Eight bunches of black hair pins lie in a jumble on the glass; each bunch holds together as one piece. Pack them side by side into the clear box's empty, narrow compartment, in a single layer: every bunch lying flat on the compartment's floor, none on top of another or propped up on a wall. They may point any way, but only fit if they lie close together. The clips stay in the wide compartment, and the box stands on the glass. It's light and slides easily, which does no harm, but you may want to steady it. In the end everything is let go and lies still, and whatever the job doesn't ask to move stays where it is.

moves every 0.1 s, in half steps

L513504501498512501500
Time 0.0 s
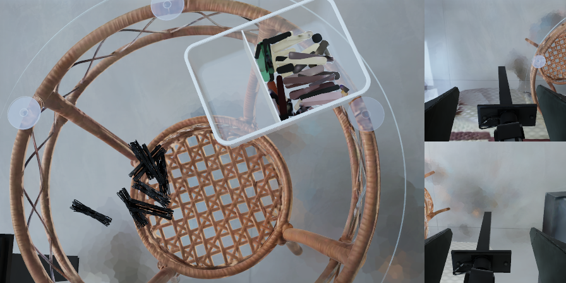C576 R605598312502587549600499497087 L385599320502588548600500496087

L527508503498524501500
L566520505497556503500
L600532505495586504500
L630538499499612503500
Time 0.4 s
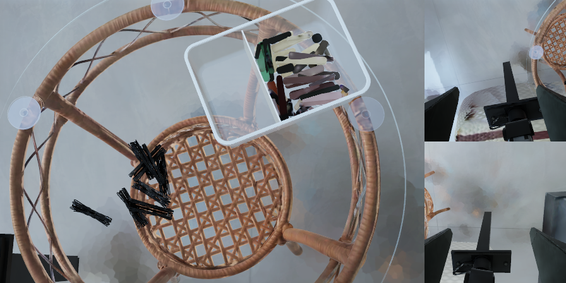C576 R605598312502587549600499497087 L396602320513589543595502468087

L642538495503626501500
L649538482506634498500
L652538472509638496500
L653538457512638491500
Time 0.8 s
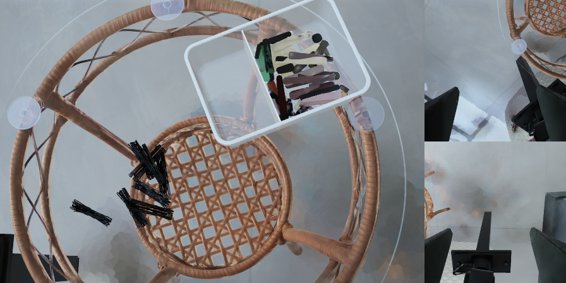C576 R605598312502587549600499497087 L419609316536590526554503416087

L652538444513638489500
L649534426513638482500
L648532416513638478500
L635530406513632473500
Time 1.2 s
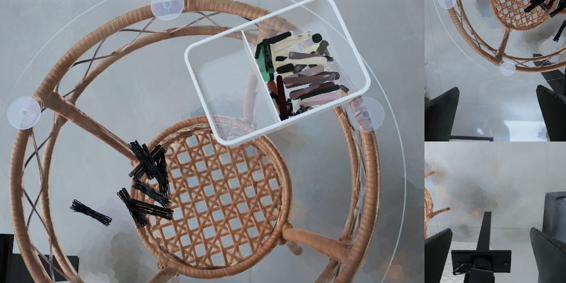C576 R605598312502587549600499497087 L441615304549587498486506401087

L625526401512624470500
L601520406510604470500
L584514417508588469500
L559508437503564475500
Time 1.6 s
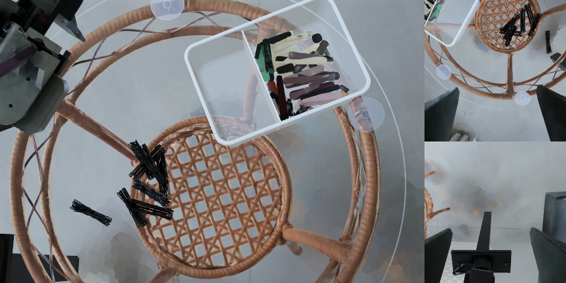C576 R605598312502587549600499497087 L455619290551582475440514422087

L544502453501546480500
L531500473501528485500
L521500483498518488500
L515500488496510491500
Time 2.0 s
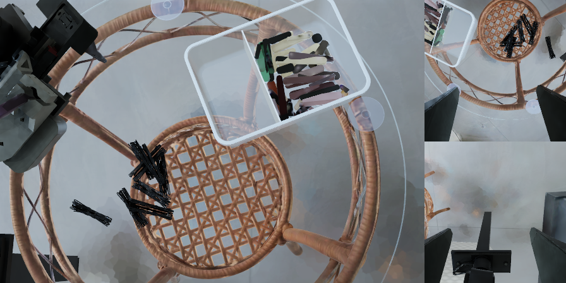C576 R605598312502587549600499497087 L459619287551580470430518430087

L513500489495508493500
L513500489495506493500
L514500491495506493500
L510500492496504495500
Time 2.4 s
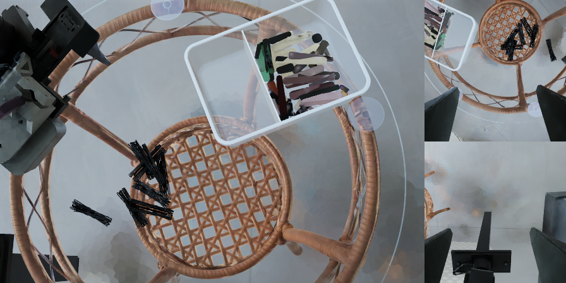C576 R605598312502587549600499497087 L459619286552579468430519432087

L506500493
L503500497
hold
hold
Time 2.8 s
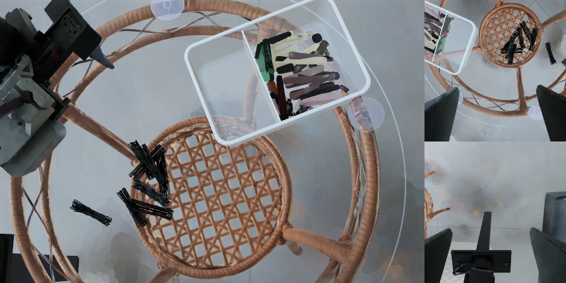C576 R605598312502587549600499497087 L460619285553578467429519432087

hold
hold
L498514494498498505460
L498528488497496510460
L489562472494486524460
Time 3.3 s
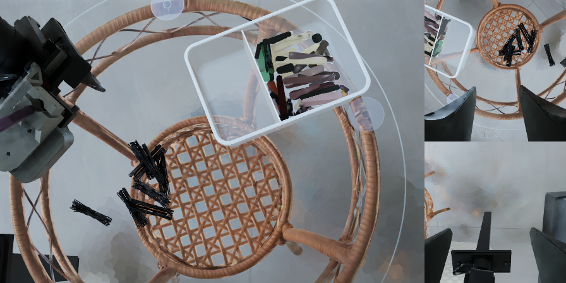C576 R605598312502587549600499497087 L461623284551579465428517433044

L481588460493478537474
L460612445496466551483
L447620441502456555500
L434620444507450553500
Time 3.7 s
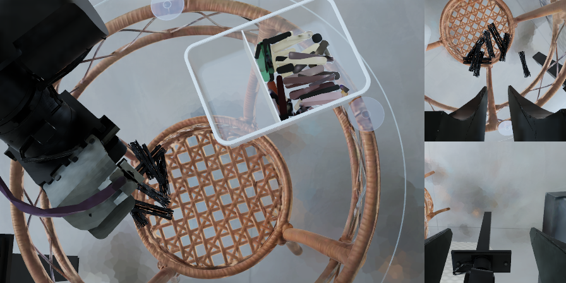C576 R605598312502587549600499497087 L458644272535587465433497426023

L429612454512448549500
L438594472514454537500
L452578486516462524500
L470550501515472511500
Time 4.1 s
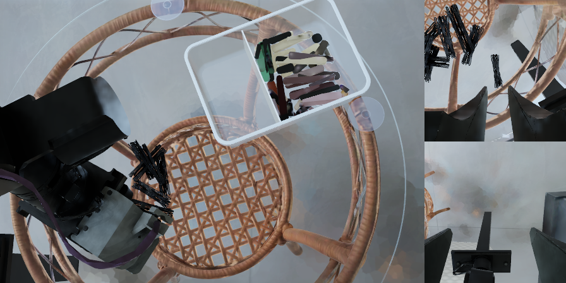C576 R605598312502587549600499497087 L449662265523594473447488416023

L481530507512480504500
L492508514511486500500
L496496512509490501500
L499490513508494499500
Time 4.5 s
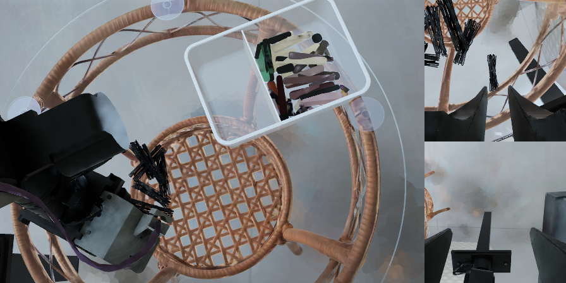C576 R605598312502587549600499497087 L448665265522594475452489413023

L501490513508494499500
L501490513507496497500
L501490513507496497500
L500490511507496497500
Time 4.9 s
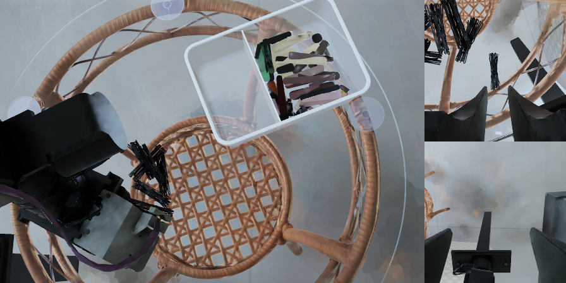C576 R605598312502587549600499497087 L448665265523595477452491413023

L501494508506496498500
L500498504
hold
hold
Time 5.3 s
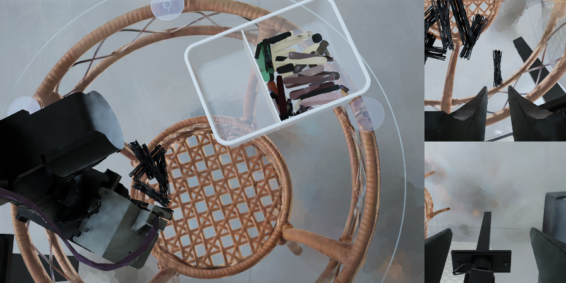C576 R605598312502587549600499497087 L448664266524595480454493412023

hold
hold
L496516495
L495532493499500496500
L494542490498500494500
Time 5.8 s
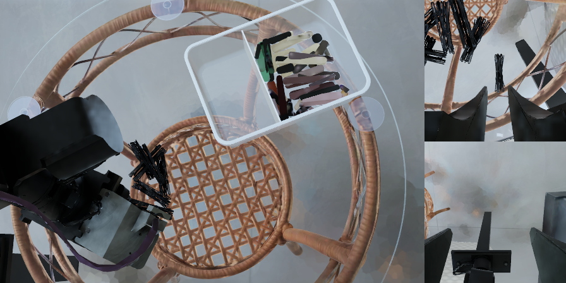C576 R605598312502587549600499497087 L448668266526595481454495411023

L495544487496500495500
L498538490497502493500
L498534490497502493500
L498526490496502495500
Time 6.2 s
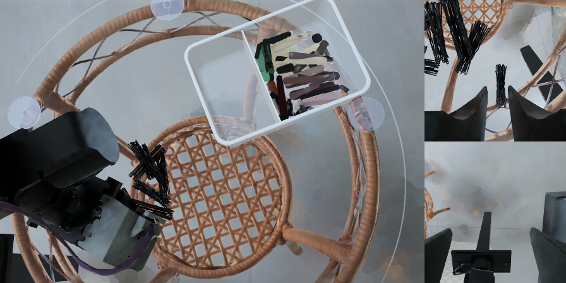C576 R605598312502587549600499497087 L448674266530594482454498411023

L501518491496502495500
L503510492496502495477
L501508491495502498477
L497508493496502501490
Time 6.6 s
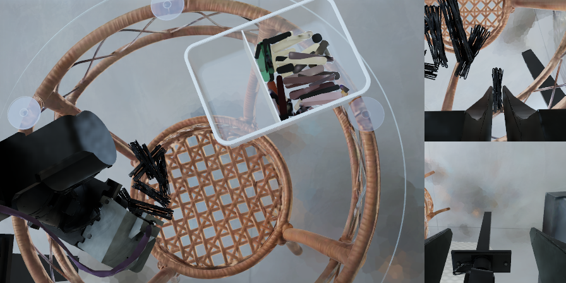C576 R605598312502587549600499497087 L448675266533593482454500411010

L497508493496502501490
L497508493496502501490
L500492494499502496490
L500474496501502491490
L511438500505498479490
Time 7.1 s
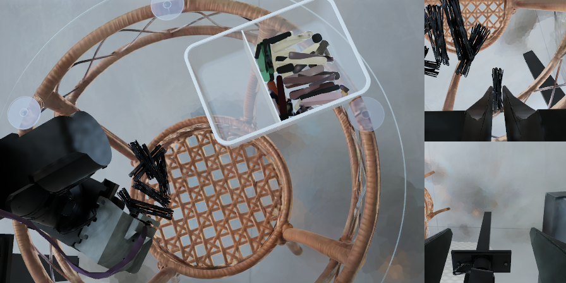C576 R605598312502587549600499497087 L448673266536592484454502411010

L519408506506494472490
L554398524504478477490
L590396545498462484490
L624408568492446490490
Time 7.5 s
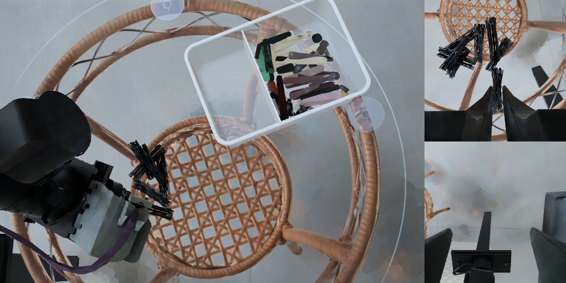C576 R605598312502587549600499497087 L458658270549587490464510407010

L630430577487438499490
L631456585484432502490
L633468590484428502490
L629484590483428500490
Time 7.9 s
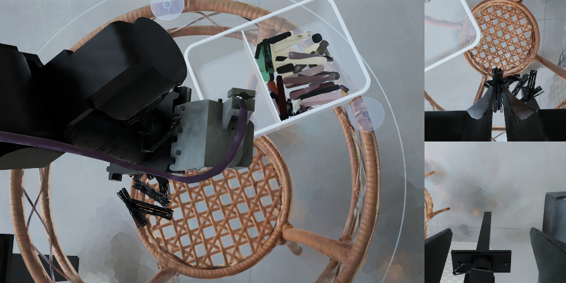C576 R605598312502587549600499497087 L480651282551586499494502400010

L622496590483430500490
L598514578485440501490
L580526568488448502490
L550528547491464505490
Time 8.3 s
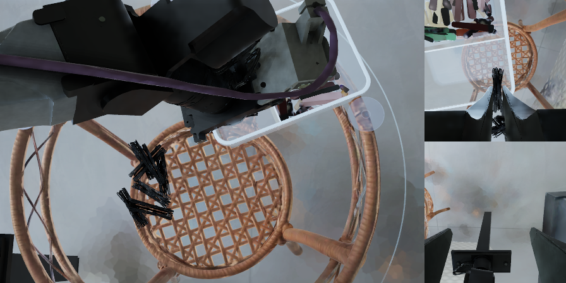C576 R605598312502587549600499497087 L496654292549587506521494402010

L531522535495474504490
L516510524499484503490
L510500522501490502491
L510496522502492499491
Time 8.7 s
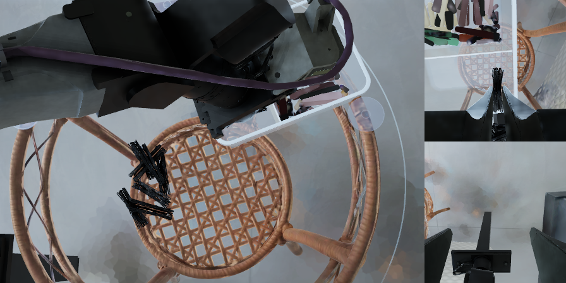C576 R605598312502587549600499497087 L498657293547588507528493404010

L510498520
L507500519
L507500519
L506500517
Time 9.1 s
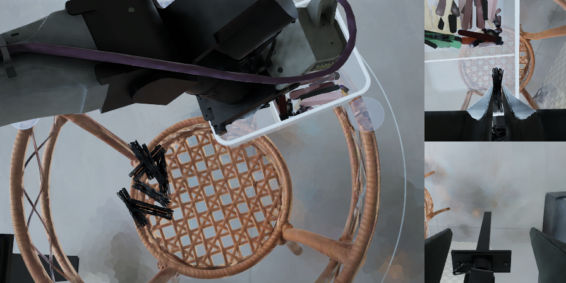C576 R605598312502587549600499497087 L499657294548588508529493405010

L502500512
L501500504
hold
hold
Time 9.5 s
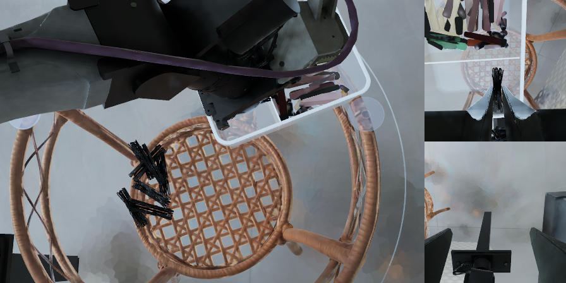C576 R605598312502587549600499497087 L499657295547588509531493405010

hold
L499518498498502505491
L497534499497502508491
L496556500496500512491
L494570500497500514491
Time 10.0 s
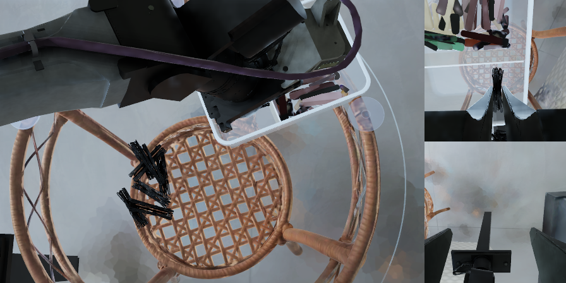C576 R605598312502587549600499497087 L499663295543590507531493405010

L494568500496500512491
L496562501498500511491
L496544501498502507491
L498532501500502504491
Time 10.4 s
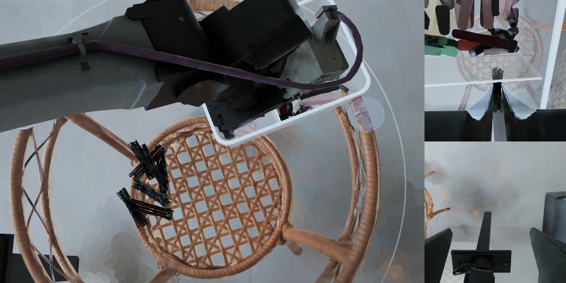C576 R605598312502587549600499497087 L497672295536593505532493405010

L503514501500502500514
L503506501502502499505
L506474504503502492500
L510446505508502486500
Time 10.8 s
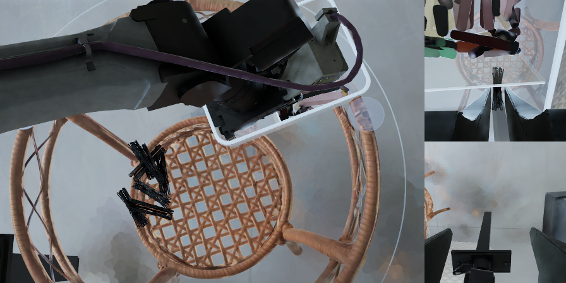C576 R605598312502587549600499497087 L497673295536593505532493406015

L511406506511502479500
L513366506515502471500
L508336503517502466500
L500332500517502466500
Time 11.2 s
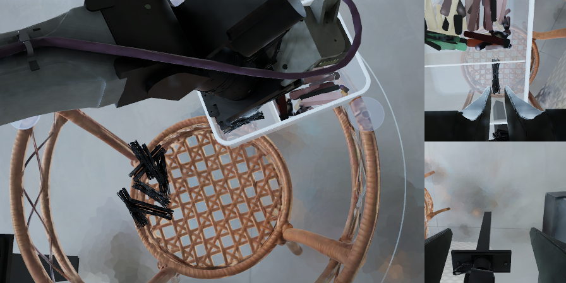C576 R605598312502587549600499497087 L499657296546588510531494405015

L464384479520538490507
L434432461525572514507
L421478449526604529505
L424500446523622532500
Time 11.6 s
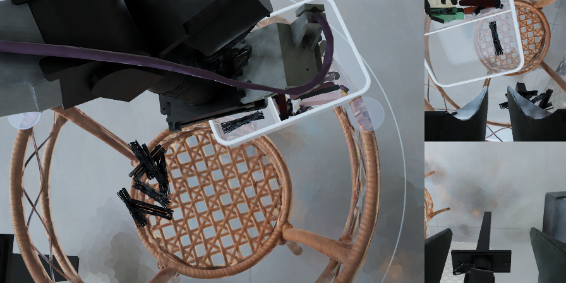C576 R605598312502587549600499497087 L487649292537593504502503400021

L426510436513636529500
L427516433504642526500
L429526433494644519500
L432536429487644516500
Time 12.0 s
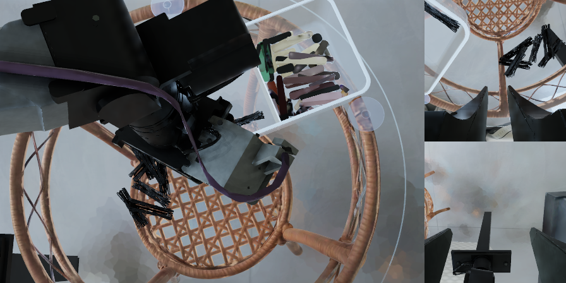C576 R605598312502587549600499497087 L474653284513598486441497420021

L454558442487610505500
L479576457489576494500
L489568470492544490500
L487548473493526494500
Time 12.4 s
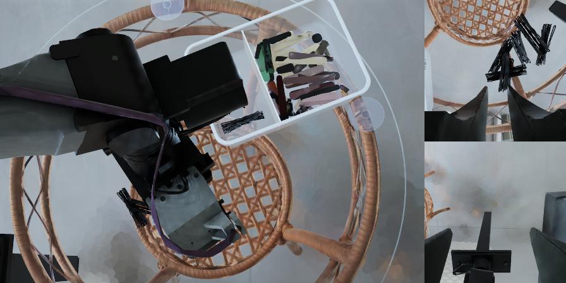C576 R605598312502587549600499497087 L470664280506598481416494446021

L490526474494516496500
L493512475492512497500
L493506477492508497500
L493506477492508497500
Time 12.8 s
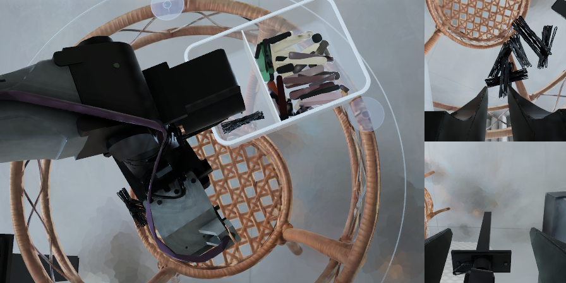C576 R605598312502587549600499497087 L470666280505598480414494449021

L493506477492506497500
L493504477493506498500
L495500481495506498500
L499494487497504497500
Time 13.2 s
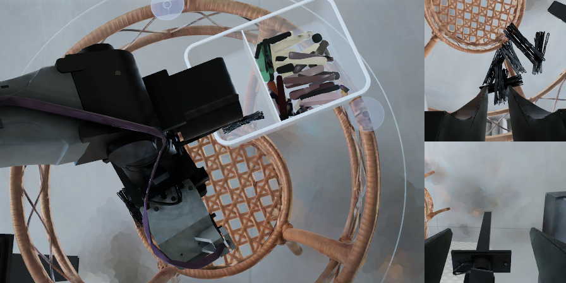C576 R605598312502587549600499497087 L469667277504597477413493451021

L500494494
L502492499
L502496499
hold
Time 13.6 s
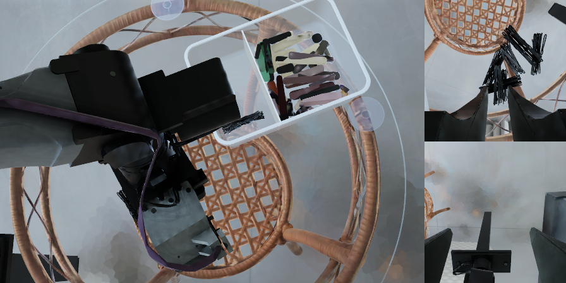C576 R605598312502587549600499497087 L469666277506597477413494451021

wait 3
L498508501
L496518501502498499500
L496524501501496497500
L494526500
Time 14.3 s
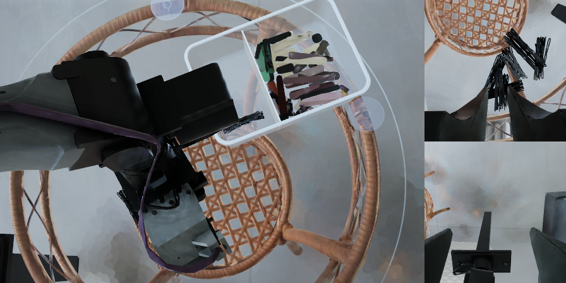C576 R605598312502587549600499497087 L469669277507597477413495451021

L496518501501496497500
L499512503
L499506503
hold
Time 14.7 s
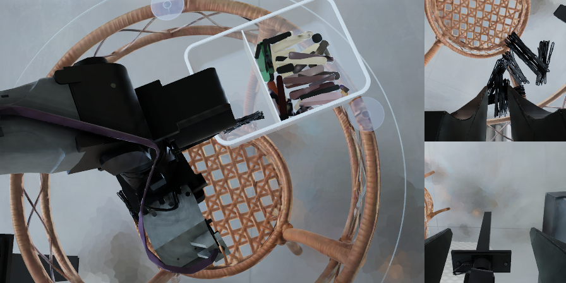C576 R605598312502587549600499497087 L469671277508597478413496451021

hold
hold
hold
L499508503502496499500
L497514503
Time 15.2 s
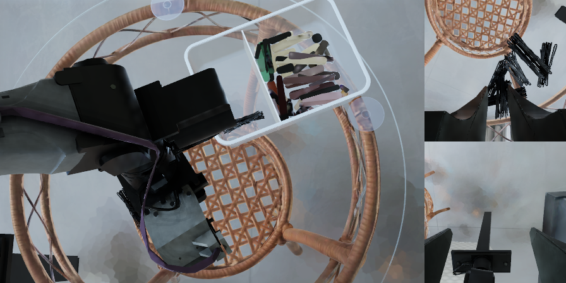C576 R605598312502587549600499497087 L469672277509597478413497450021

L496514501502498499500
L499514503503498497500
L501508504504500499478
L499504503502500499478
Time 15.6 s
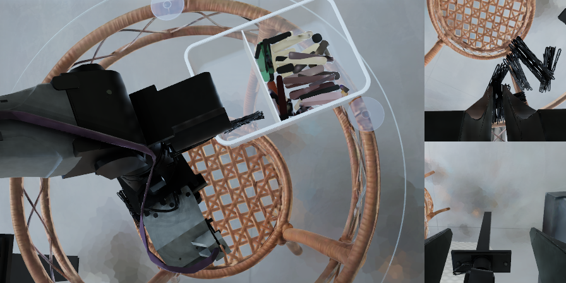C576 R605598312502587549600499497087 L469673277512597479414499449010

L497506503501500502490
L497506503501500502490
L497506503501500502491
L499486503503500497491
L501466504505500492491
L504426505510500481491
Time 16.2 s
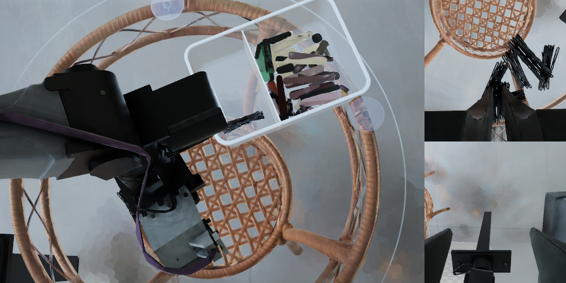C576 R605598312502587549600499497087 L470671277515597480414503449010

L508394505513500472491
L512378515513486467491
L515382522513470467491
L539416545504434471491
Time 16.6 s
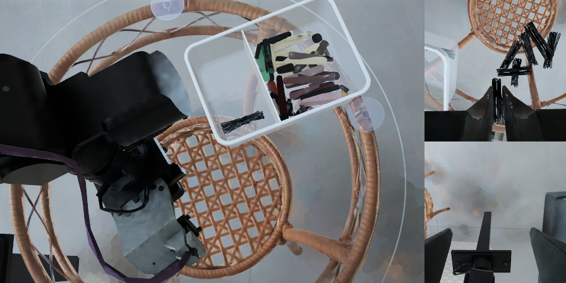C576 R605598312502587549600499497087 L472653278534593488420522444010

L564440566496402474491
L585464583483380472491
L587486587473370474491
L584506586464368473491
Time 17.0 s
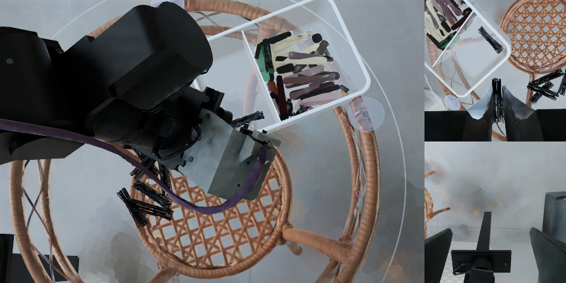C576 R605598312502587549600499497087 L486647289552585506465528410010

L586510585460368468491
L576526576462384474491
L564542566464400479491
L538546543476434492491
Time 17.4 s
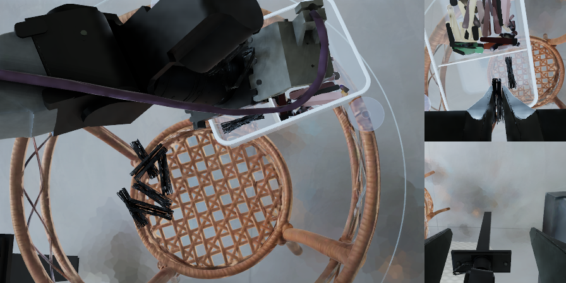C576 R605598312502587549600499497087 L497653298556581520519510402010

L520540529487460499491
L513516523496478500491
L513502523502486499491
L511500524503490501491
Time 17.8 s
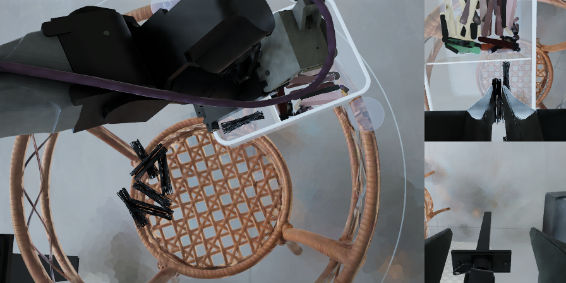C576 R605598312502587549600499497087 L498656298554582521529505404010

L511500524504492500491
L510500522504494500491
L509500522504494500491
L507500519503494501491
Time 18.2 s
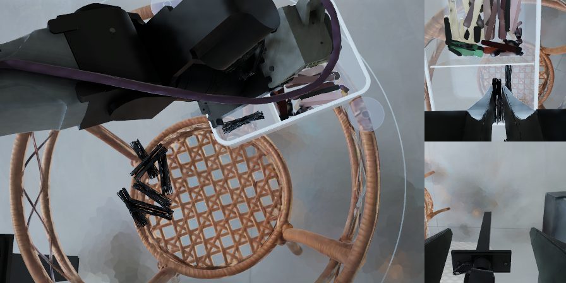C576 R605598312502587549600499497087 L499656300554581522531506405010

L503500514
L500500506
hold
hold
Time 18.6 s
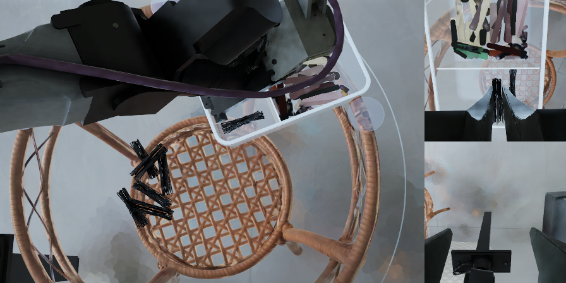C576 R605598312502587549600499497087 L500656301553581524533507406010

hold
L499518498499502503491
L499534498496502506491
L499556498495502510491
L501570497494500511491
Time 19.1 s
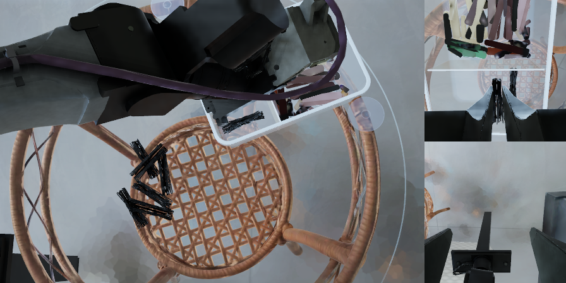C576 R605598312502587549600499497087 L499662301549584522532506406010

L503566497493502509491
L505558496494502507491
L506538498
L506524500498502501491
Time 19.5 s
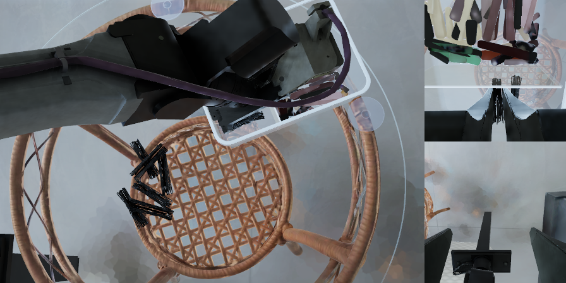C576 R605598312502587549600499497087 L499672301544587520532505405010

L508512488493500498491
L509506479487500494491
L513502472482502492491
L514500465477502491491
